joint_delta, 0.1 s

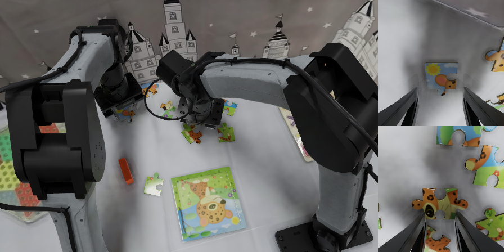R joints 32 115 76 -46 10 60, 339 -50 14, 17 -9 -98, -47 -88 0, 38. L joints -13 126 99 -63 0 -31, 406 134 28, -2 1 -100, 30 -95 -1, 56. Camera 7 67 684, 43 -11 -90, -25 -97 0

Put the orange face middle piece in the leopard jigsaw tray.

R501483515468504503488 L500500500500500500501
